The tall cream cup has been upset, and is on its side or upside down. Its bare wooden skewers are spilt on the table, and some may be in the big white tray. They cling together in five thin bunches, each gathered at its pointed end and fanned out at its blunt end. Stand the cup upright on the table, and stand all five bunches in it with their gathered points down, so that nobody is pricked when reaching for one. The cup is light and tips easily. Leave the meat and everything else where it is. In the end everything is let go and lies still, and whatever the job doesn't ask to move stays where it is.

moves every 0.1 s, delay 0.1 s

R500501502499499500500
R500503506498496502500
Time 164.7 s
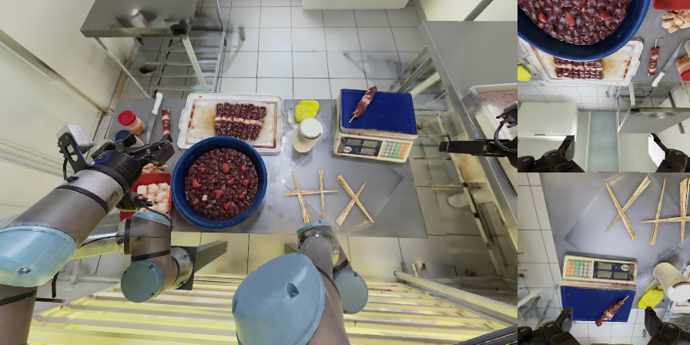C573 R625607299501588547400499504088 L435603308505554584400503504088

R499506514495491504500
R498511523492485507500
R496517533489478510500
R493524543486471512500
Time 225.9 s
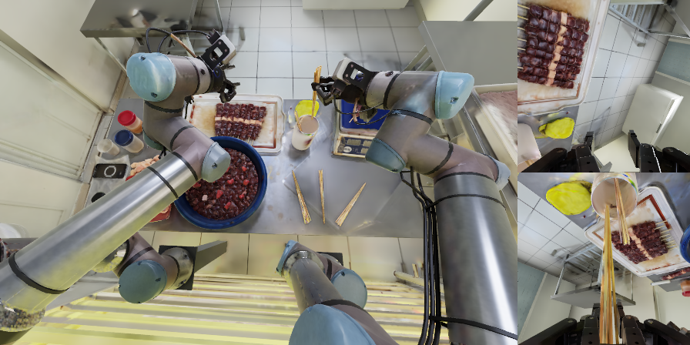C573 R546616357447555564428510431022 L483616367537564567477436574044

R512620498
R508620490
R504599487
R501568488
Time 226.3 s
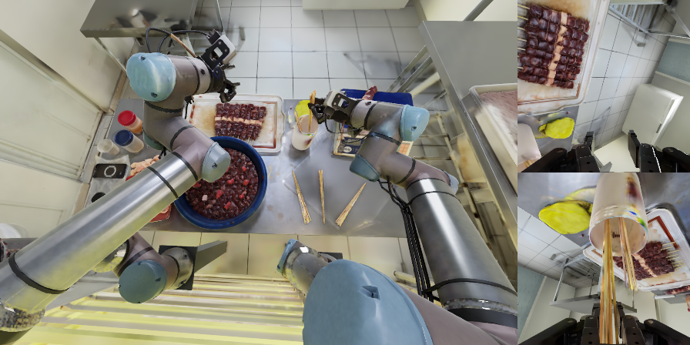C573 R549642357447555564428510431022 L483616367537564567477436574044

R500540492
R499521495
R499510498
R500505499
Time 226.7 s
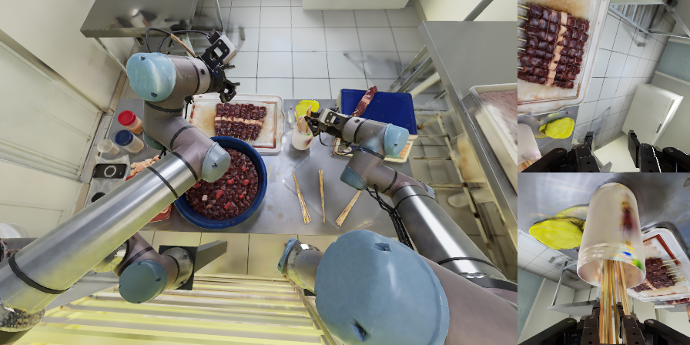C573 R549655355447555564428510431022 L483616367537564567477436574044

R500503500
hold
hold
hold
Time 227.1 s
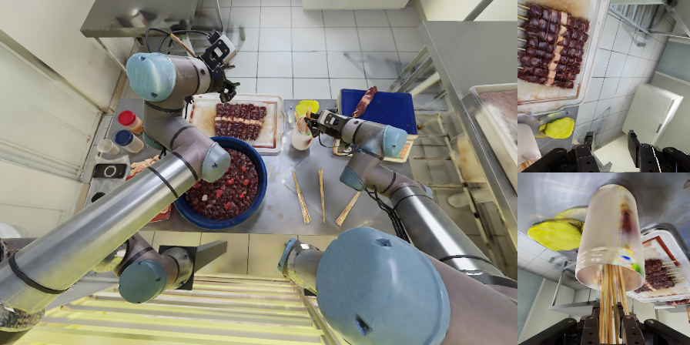C573 R549656355447555564428510431022 L483616367537564567477436574044

hold
hold
R500499500500500500514
R500498499500500500513
R501498499500500500513
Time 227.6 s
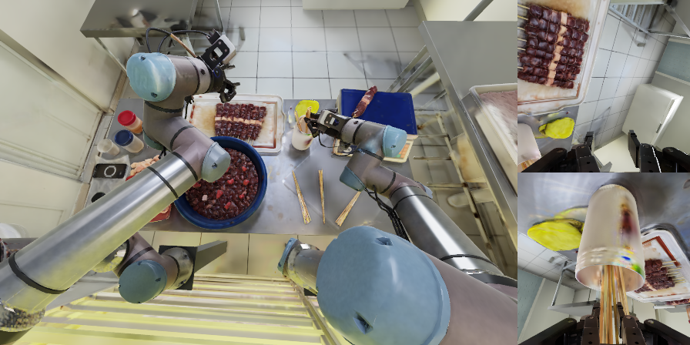C573 R549656355446555564428510431022 L483616367537564567477436574044

R502497498500500500513
R510483489500500500512
R518469479
R524451471500500500509
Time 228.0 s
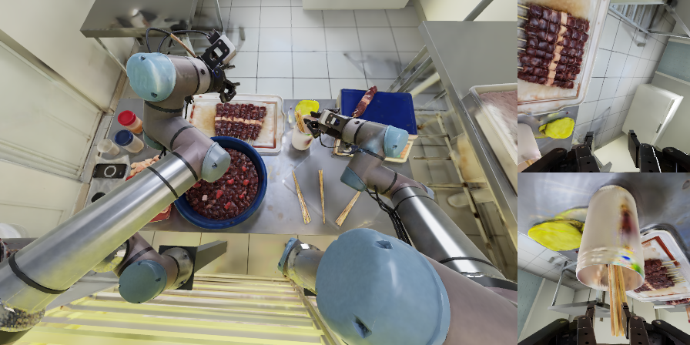C573 R550654354446555564428510431035 L483616367537564567477436574044

R528437466500500500509
R526437468494502500509
R522440472489504500509
R518447475482507500500
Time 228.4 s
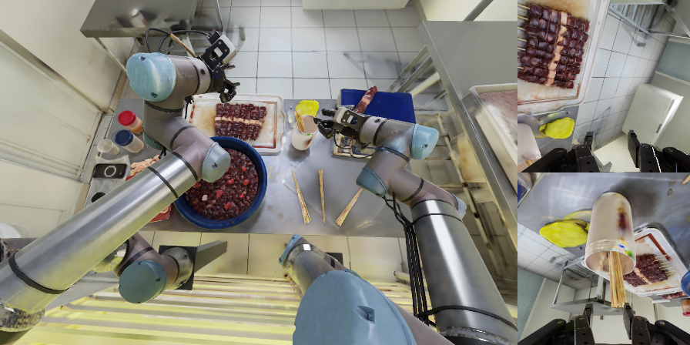C573 R556642347447556563428508432042 L483616367537564567477436574044

R516451478477509500500
R512464483481508500500
R508476488486506500500
R503486492492504500500
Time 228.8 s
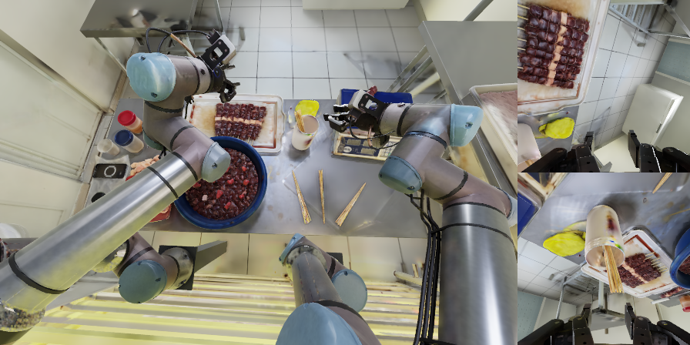C573 R561630342450565557423498436044 L483616367537564567477436574044

R501493496496502500500
R500496498
R500498499
hold
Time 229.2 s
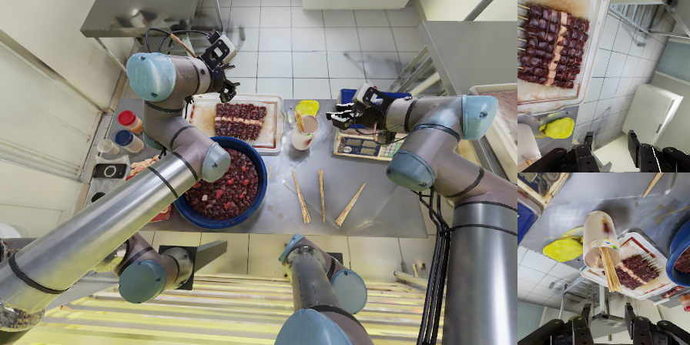C573 R561628340451568555422494438044 L483616367537564567477436574044

hold
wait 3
R500506499498501500500
R501522495492504500500
R502545487482508500500
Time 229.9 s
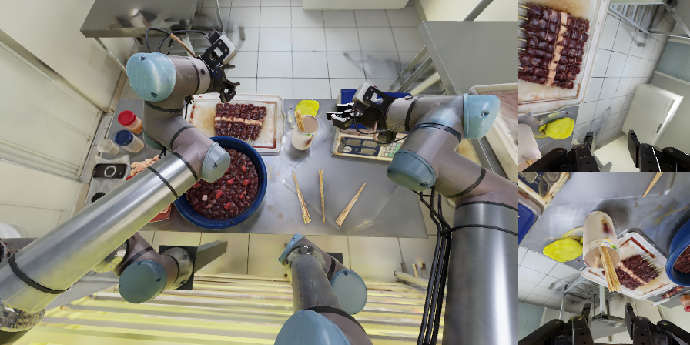C573 R561628340452568555422494438044 L483616367537564567477436574044

R505572477471513498500
R508595465461519496500
R511611452453524492500
R515618439448527488500
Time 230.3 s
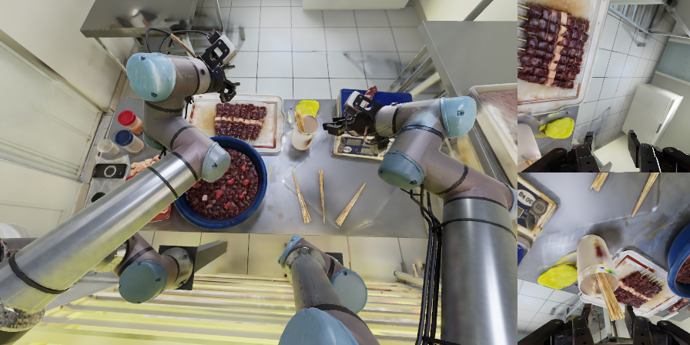C573 R562643336457579544416483449044 L483616367537564567477436574044

R512591449459522489500
R515587442460523485500
R518581438462523481500
R522577434462523477500
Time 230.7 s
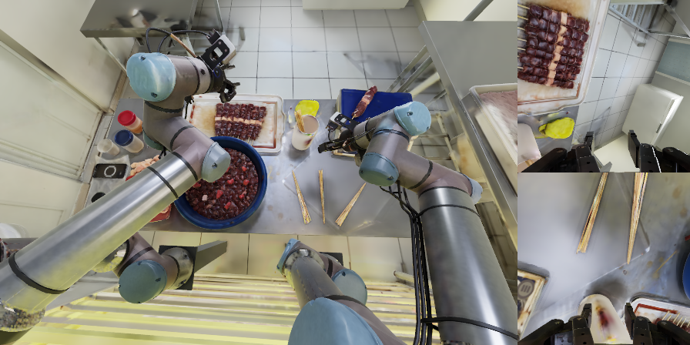C573 R565667323472594517406477475044 L483616367537564567477436574044

R524569434465522475500
R524556442470519476500
R519540455478514481500
R513525470486509487500
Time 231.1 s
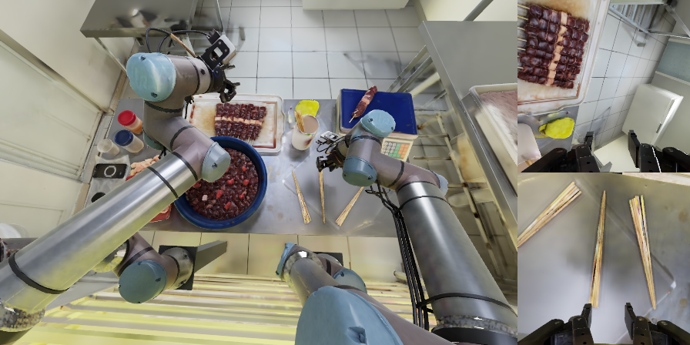C573 R570684308491599492400491498044 L483616367537564567477436574044

R508514482492505492500
R504508490496502496500
R502504495498501498500
R500503497
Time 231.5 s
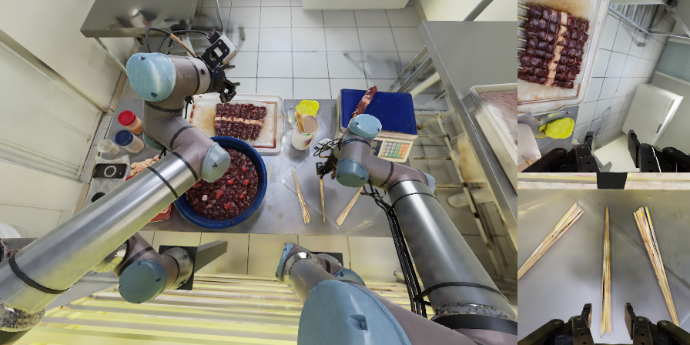C573 R573688302499599483400500504044 L483616367537564567477436574044

R500502499
hold
hold
hold
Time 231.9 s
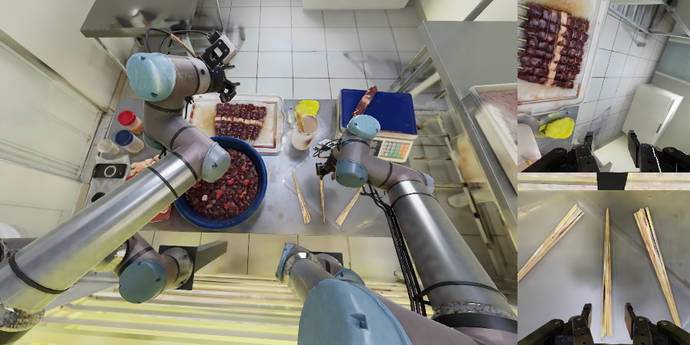C573 R573689302500599483400500504044 L483616367537564567477436574044

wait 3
R500510501
R501534502
R501557501
R500562500
R500550499
R500533499
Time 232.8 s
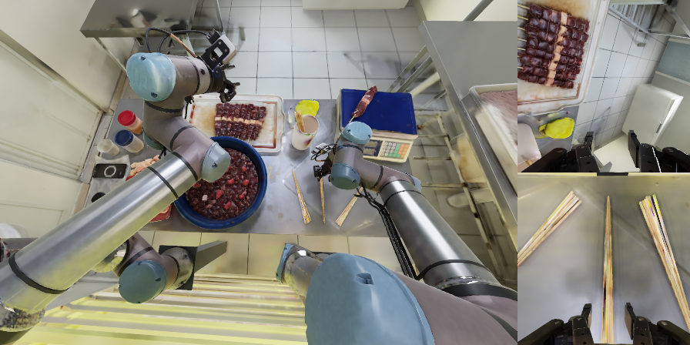C573 R573699302500598483400500504044 L483616367537564567477436574044

R500518499
R500509500
R500504500
hold
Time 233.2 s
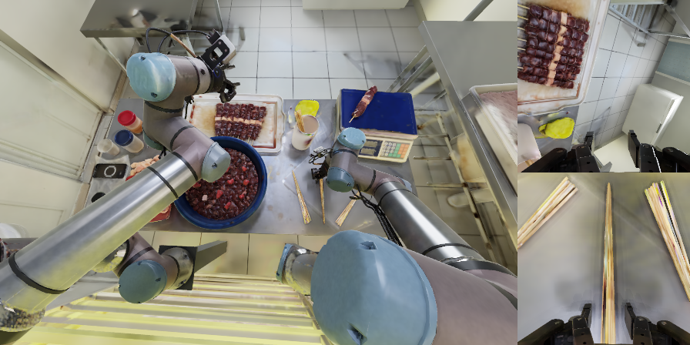C573 R573706302500599483400500504044 L483616367537564567477436574044

hold
hold
hold
hold
R500499499500501500460
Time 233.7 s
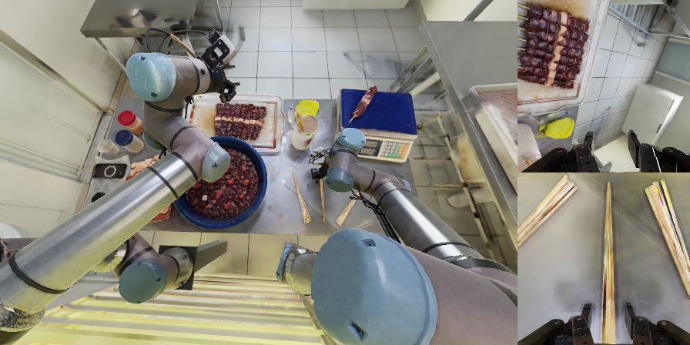C573 R573706302500599483400500504044 L483616367537564567477436574044

R500499499500501500460
R500499499500501500460
hold
R500499499500500500466
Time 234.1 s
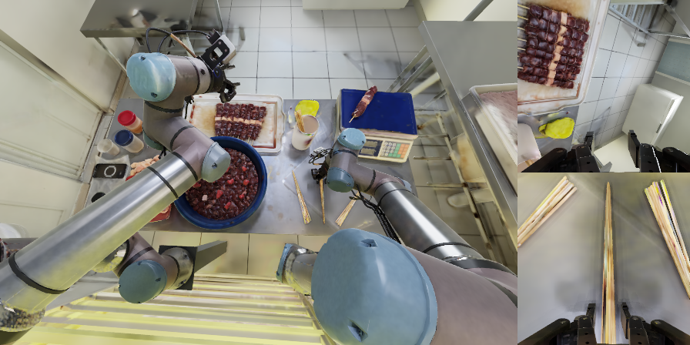C573 R573706302499598483400500505027 L483616367537564567477436574044

R500500500500500500480
R500484500500500500483
R500468500500500500484
R495452511506495503484
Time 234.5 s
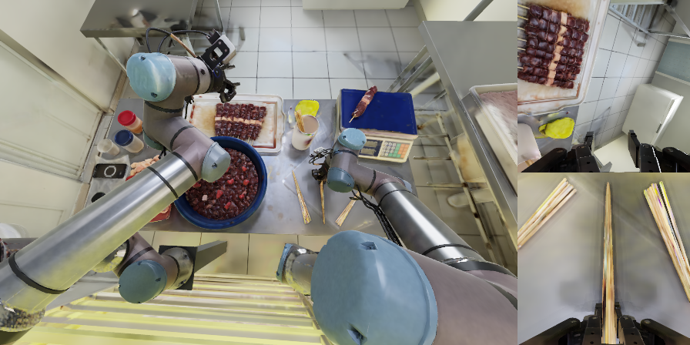C573 R573705301499598483400500505016 L483616367537564567477436574044

R489442523512490507490
R484436533517485510490
R480433540521483512490
R478431543523481513490
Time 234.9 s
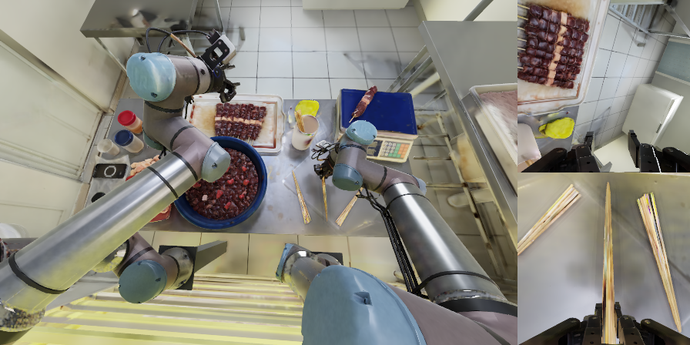C573 R571692306495599490400495498016 L483616367537564567477436574044

R477430544524481513490
R476430545525480513490
R476429545525480513490
R476429545525480513490
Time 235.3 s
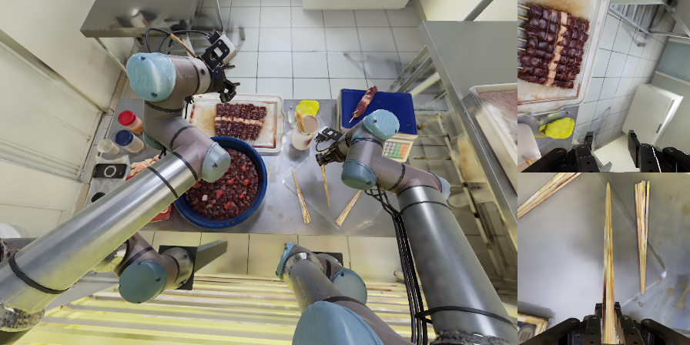C573 R565676316485598508403486481016 L483616367537564567477436574044

R476429545525480513490
R476429545525480514490
R476429545525480514490
R476429545525480514490
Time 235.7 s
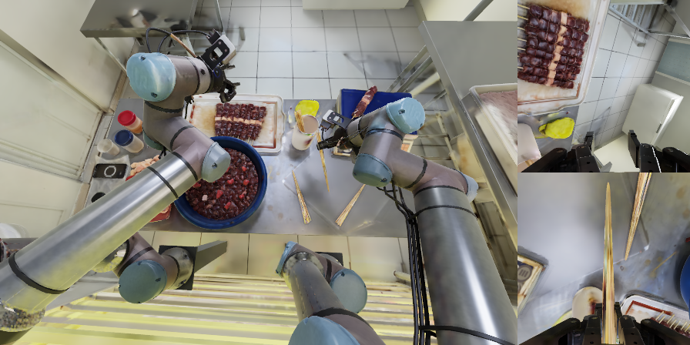C573 R560659327471592524409482462016 L483616367537564567477436574044

R476428545525480513490
R476428545525480513490
R477428545525481513490
R477429545524481514490
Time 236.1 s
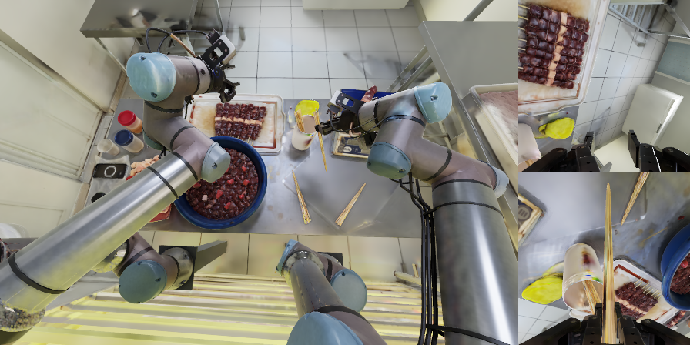C573 R554642338456582537419482444016 L483616367537564567477436574044

R477429545524481514490
R477430545525480514490
R477430544525480514490
R482446534525480514490
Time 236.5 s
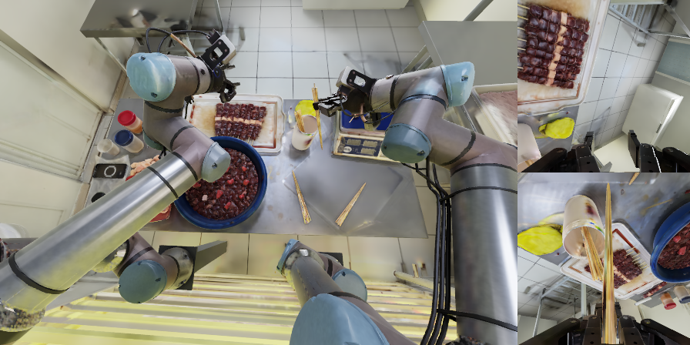C573 R548625348440567543432486428016 L483616367537564567477436574044

R488463523525480514490
R493478514525481514490
R497488507525481514490
R499494504519486510490
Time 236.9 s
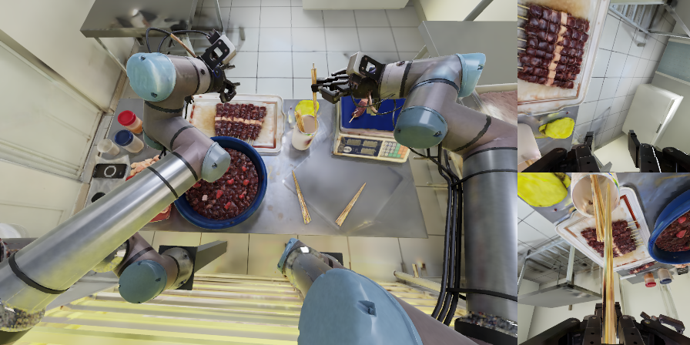C573 R544614355426550544447495416016 L483616367537564567477436574044

R500497503513491507490
R501498502508495504490
R501500502504498502490
hold
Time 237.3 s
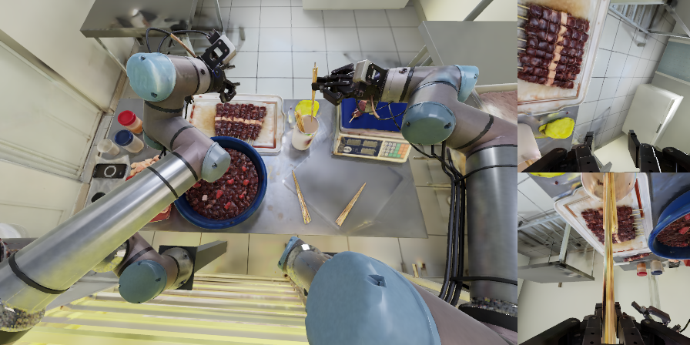C573 R544613355419539543455503411016 L483616367537564567477436574044

hold
hold
hold
hold
